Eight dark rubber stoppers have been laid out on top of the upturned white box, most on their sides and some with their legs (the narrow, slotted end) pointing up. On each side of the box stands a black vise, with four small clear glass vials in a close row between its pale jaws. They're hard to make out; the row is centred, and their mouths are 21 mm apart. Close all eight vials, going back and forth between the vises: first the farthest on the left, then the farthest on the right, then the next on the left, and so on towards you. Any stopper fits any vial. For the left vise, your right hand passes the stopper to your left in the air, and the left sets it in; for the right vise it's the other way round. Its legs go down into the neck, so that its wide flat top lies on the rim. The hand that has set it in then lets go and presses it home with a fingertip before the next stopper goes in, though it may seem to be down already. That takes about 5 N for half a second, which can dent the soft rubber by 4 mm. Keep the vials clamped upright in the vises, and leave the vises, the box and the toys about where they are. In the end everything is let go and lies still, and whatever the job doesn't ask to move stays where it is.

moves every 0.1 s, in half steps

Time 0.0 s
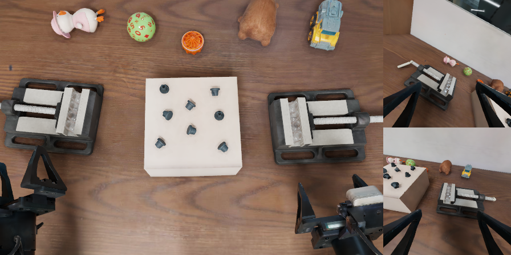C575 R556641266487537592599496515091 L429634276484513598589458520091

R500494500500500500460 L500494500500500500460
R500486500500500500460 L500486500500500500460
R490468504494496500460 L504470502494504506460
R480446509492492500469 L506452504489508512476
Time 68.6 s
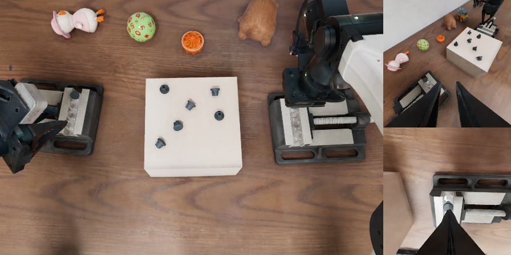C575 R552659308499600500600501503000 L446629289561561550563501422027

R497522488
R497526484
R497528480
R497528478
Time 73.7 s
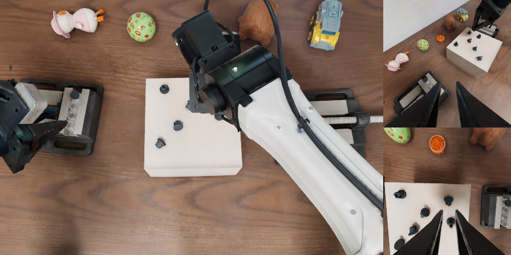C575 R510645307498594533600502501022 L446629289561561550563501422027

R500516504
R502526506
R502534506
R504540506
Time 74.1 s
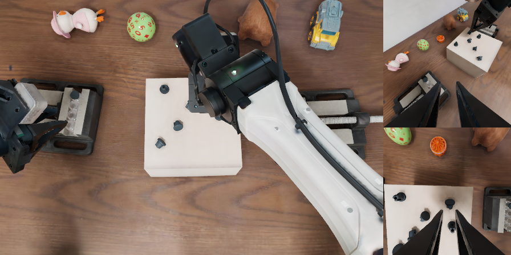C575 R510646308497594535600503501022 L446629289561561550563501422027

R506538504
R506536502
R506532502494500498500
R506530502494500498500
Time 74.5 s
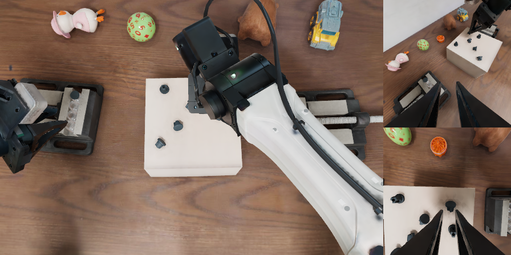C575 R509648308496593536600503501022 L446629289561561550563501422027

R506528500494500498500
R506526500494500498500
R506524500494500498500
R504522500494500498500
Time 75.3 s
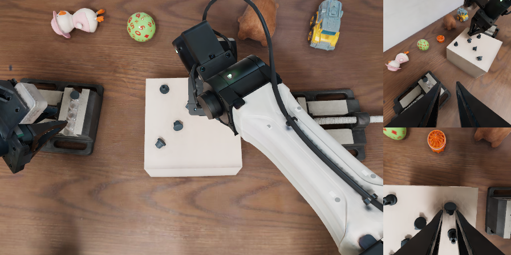C575 R510651308498594534600502501022 L446629289561561550563501422027

hold
hold
hold
hold
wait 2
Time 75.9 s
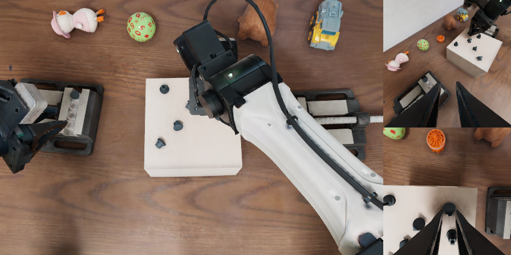C575 R510651308498594534600502501022 L446629289561561550563501422027

R498496502
R498496502
R498498502
R498498502
R498498502502500500495
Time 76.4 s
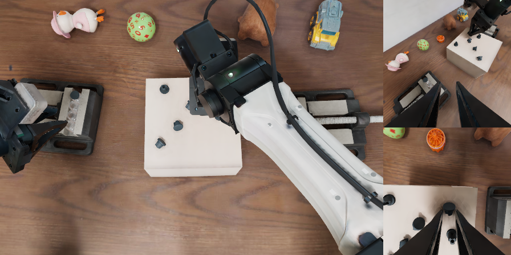C575 R510651308498594533600502501021 L446629289561561550563501422027

R498498502502498500495
R498498502502500500494
R498498502500500500494
R498498502500500500494
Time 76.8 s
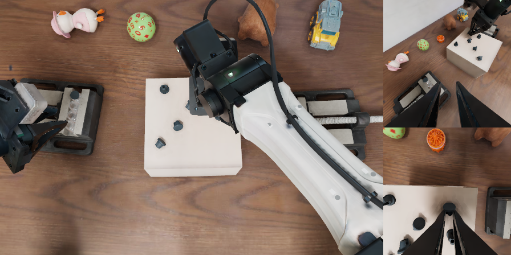C575 R510651308498594533600502501012 L446629289561561550563501422027

R498498502500500500495
R500498500500500500495
R500498500500500500495
R500498500500500500495
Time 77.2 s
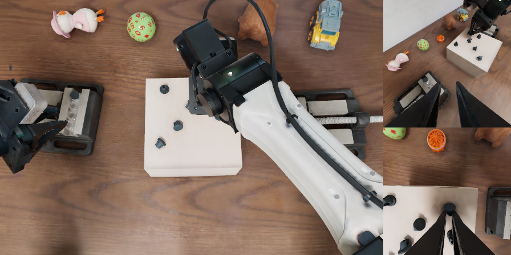C575 R510651309498594533600502501011 L446629289561561550563501422027

R500498500500500500507
hold
hold
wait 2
R500492500
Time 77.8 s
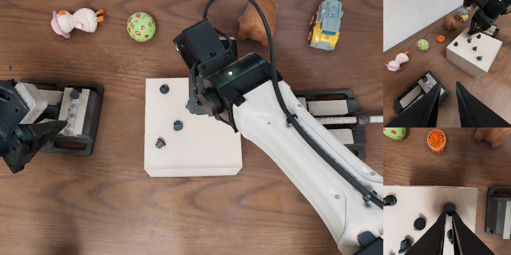C575 R510651308498594533600502501011 L446629289561561550563501422027

R500484498
R500466500
R498452502
R494450502500486504500
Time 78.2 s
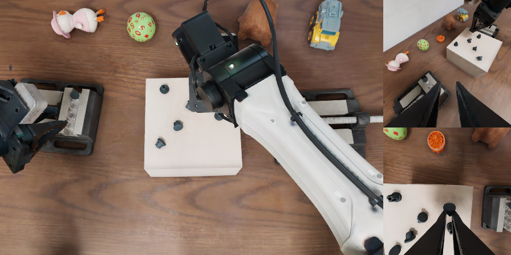C575 R510647308498595531600501502011 L446629289561561550563501422027

R490456498498472506500
R486470489492442510500 L504500500
R483474483489420516500 L510500500502502500500
R475474477493394524500 L536500502506510500500
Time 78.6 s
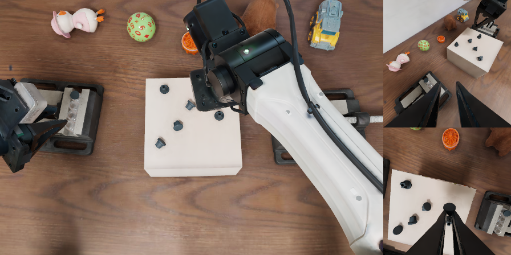C575 R509644307488596523596506527011 L446629289561560551563503422027

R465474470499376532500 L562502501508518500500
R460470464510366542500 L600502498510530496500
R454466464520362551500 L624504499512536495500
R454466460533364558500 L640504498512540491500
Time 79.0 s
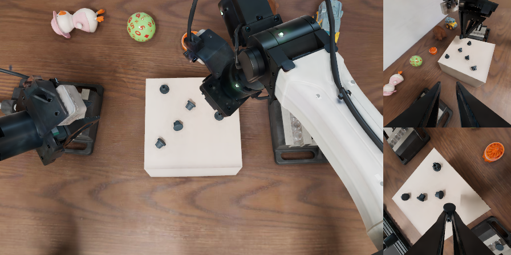C575 R505641304460591508561520577011 L463628291570554546547514413027

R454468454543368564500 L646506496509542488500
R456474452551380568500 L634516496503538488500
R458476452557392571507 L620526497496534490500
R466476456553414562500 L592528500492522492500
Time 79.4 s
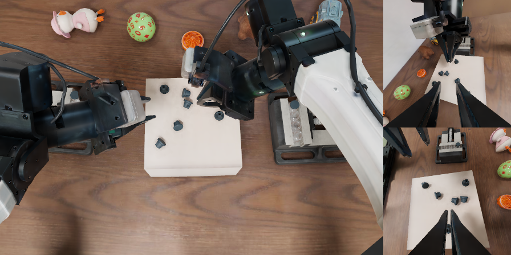C575 R500639300433574496504510599006 L485628292582547533526520406027

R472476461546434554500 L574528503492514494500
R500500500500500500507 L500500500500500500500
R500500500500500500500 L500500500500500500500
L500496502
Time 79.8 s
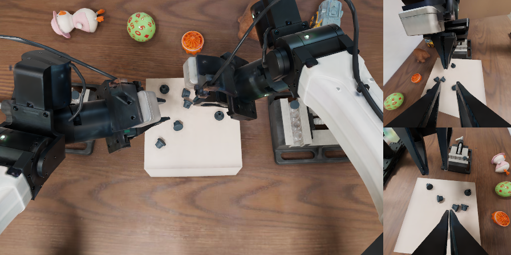C575 R499637299428569494492500600003 L489629292584545530524519405027

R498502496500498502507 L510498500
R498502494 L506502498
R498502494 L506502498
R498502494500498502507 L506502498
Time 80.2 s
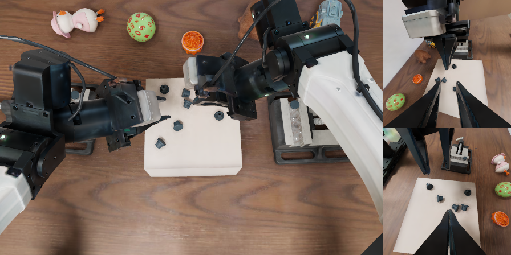C575 R499637299428569494492500600001 L489629292584545530524520405027

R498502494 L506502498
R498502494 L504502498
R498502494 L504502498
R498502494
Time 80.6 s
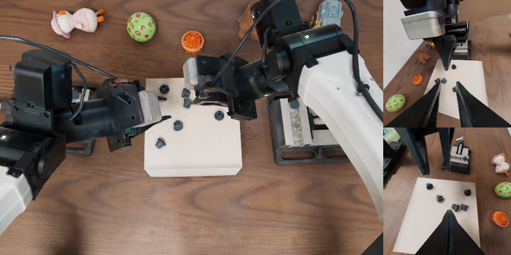C575 R499637299428569494491499600000 L489629292584545530523520405027

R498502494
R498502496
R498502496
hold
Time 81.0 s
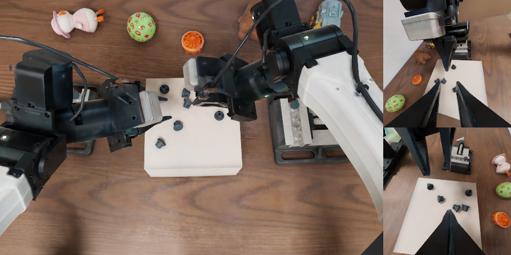C575 R499638298427568493491500600000 L489629292584545530523520405027

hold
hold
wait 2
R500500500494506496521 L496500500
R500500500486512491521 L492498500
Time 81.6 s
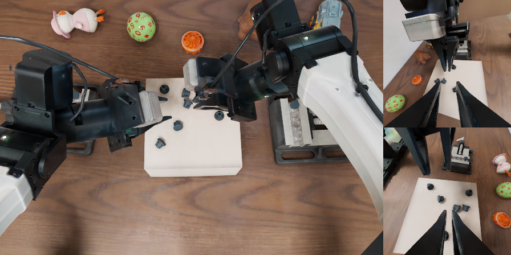C575 R499638298427568493492501600016 L489629292584545530523520405027

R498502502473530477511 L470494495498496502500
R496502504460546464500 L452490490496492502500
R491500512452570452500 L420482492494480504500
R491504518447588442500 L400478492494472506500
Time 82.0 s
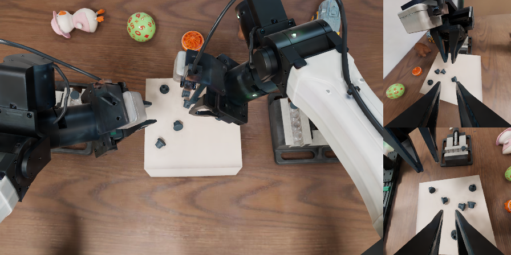C575 R497637297437577492514521597021 L481630290581549532530514405027

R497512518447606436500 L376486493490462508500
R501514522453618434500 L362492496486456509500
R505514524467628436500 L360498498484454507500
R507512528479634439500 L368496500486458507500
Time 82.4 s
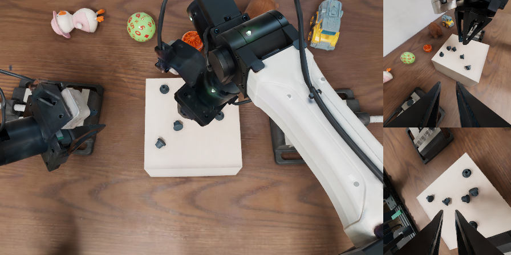C575 R494639296461592497566530569021 L459632288569558543552500415027

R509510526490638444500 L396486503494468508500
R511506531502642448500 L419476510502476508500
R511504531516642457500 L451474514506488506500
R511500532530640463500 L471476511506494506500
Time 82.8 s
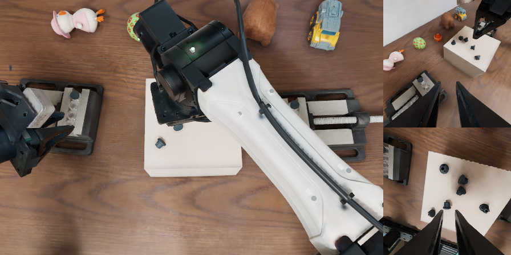C575 R493642297487599510598511515021 L448632288563561549563498422027

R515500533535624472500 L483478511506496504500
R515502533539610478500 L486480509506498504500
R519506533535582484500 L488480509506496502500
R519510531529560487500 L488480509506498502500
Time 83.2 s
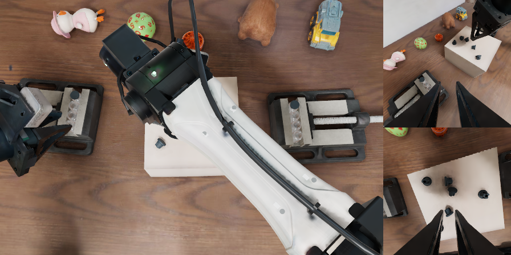C575 R494643298505597524595503469021 L447631288562561550563499422027

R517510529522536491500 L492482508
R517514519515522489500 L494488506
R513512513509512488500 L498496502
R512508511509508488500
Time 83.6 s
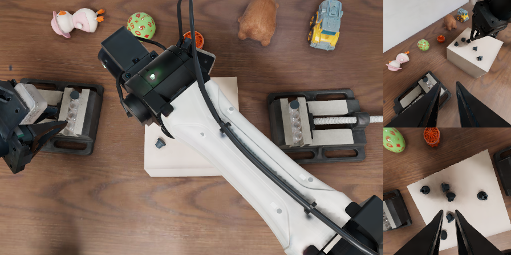C575 R495643300508596528591505459021 L446630289561560551563501423027

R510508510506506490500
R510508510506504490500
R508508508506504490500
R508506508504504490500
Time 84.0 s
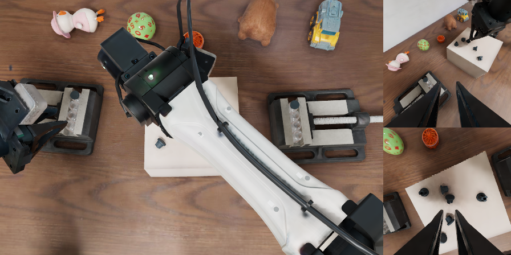C575 R495644300510595529591503458021 L446630289561560551563501423027

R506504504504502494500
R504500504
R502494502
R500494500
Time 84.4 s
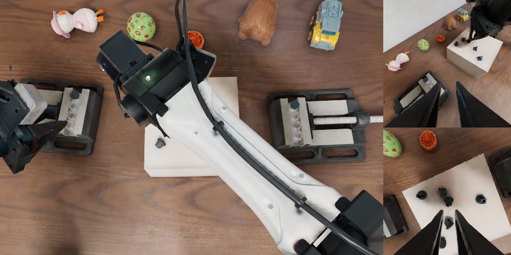C575 R496645301513594530590501457021 L446630289561560551563501423027

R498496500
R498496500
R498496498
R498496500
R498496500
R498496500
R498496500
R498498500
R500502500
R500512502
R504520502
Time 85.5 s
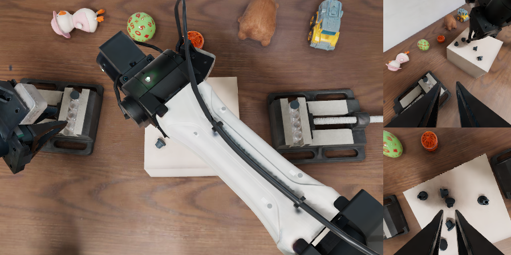C575 R495646301512594531591502458021 L446630289561560551563501423027

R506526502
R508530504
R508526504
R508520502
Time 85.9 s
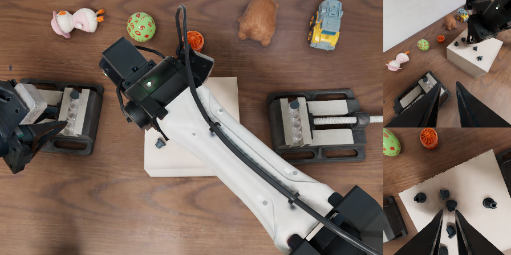C575 R495649302512594532590503458021 L446630289561560551563501423027

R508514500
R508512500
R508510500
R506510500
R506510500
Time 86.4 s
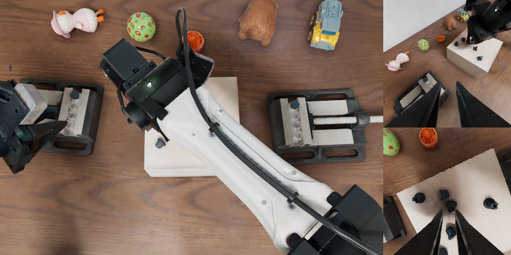C575 R495650302512594532591503458021 L446630289561560551563501423027

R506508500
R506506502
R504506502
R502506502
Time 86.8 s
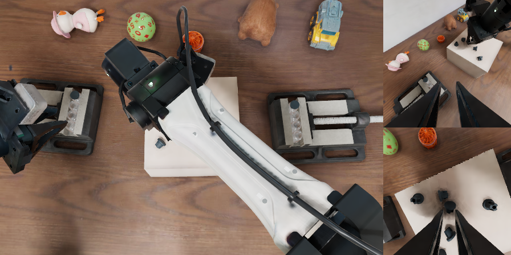C575 R496650302512594531591502458021 L446630289561560551563501423027

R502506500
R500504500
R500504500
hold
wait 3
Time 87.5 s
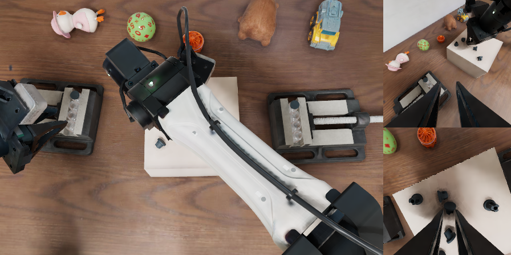C575 R496651302512594531591502458021 L446630289561560551563501423027

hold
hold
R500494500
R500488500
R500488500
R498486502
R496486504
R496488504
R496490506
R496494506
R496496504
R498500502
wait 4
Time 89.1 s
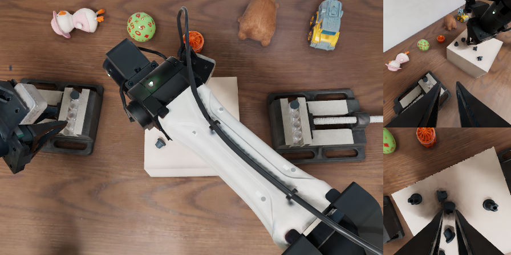C575 R496651302512594530591502458021 L446630289561560551563501423027

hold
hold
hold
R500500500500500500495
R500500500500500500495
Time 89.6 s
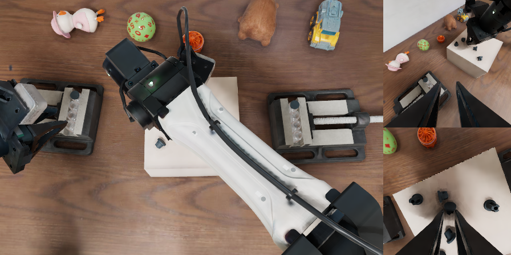C575 R496651302512594531591502458018 L446630289561560551563501423027

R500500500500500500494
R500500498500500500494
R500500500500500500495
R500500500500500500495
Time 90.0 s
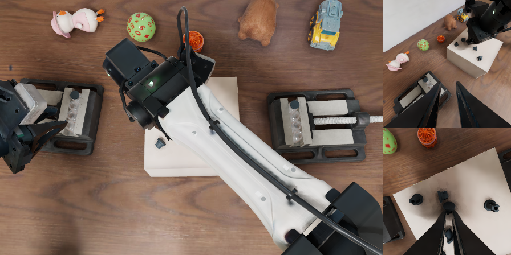C575 R496651302512594531591502458011 L446630289561560551563501423027

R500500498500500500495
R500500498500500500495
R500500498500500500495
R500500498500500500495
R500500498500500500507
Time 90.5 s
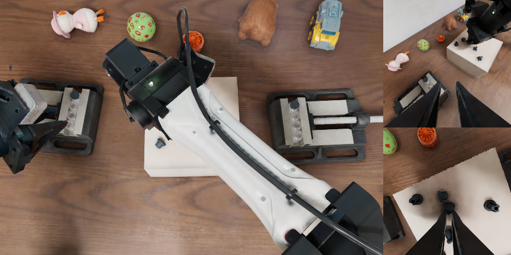C575 R496651302512594531591502458010 L446630289561560551563501423027

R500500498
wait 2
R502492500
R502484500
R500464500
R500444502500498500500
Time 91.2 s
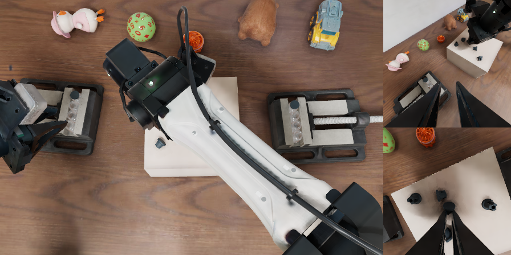C575 R497650301514595529591500458010 L446630289561560551563501423027

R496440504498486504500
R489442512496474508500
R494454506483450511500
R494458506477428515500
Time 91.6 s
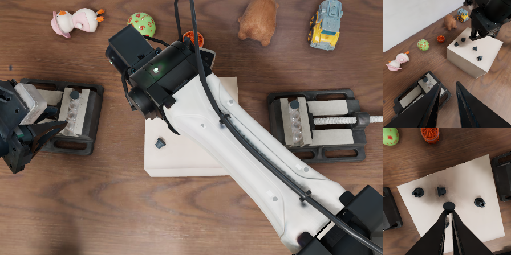C575 R497646301509597523595498470010 L446630289561560551563501423027

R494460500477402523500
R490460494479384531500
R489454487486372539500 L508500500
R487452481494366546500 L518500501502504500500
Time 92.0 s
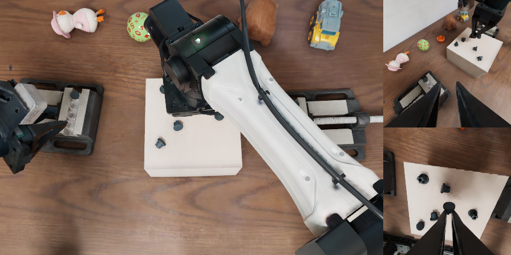C575 R499645301489599508598509519010 L446630289561560551563501423027

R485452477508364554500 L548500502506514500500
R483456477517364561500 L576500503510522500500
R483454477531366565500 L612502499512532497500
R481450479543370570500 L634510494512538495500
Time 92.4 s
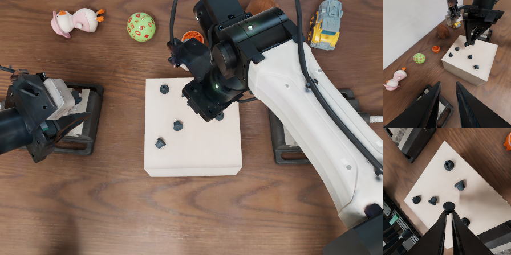C575 R500644299462592496564530571010 L459627292569555548550512414027

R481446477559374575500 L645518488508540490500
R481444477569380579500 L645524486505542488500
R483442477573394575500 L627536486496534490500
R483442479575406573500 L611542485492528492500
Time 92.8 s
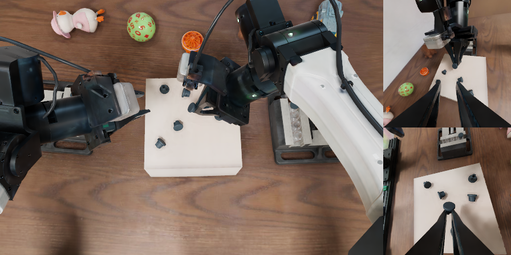C575 R500642297436577491508519598010 L483626293581547535529520406027

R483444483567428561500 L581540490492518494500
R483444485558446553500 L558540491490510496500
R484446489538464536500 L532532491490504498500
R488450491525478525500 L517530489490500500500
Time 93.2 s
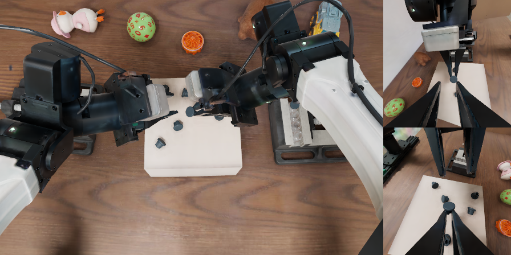C575 R499640295424565489481495598010 L492628294585544529522519404027

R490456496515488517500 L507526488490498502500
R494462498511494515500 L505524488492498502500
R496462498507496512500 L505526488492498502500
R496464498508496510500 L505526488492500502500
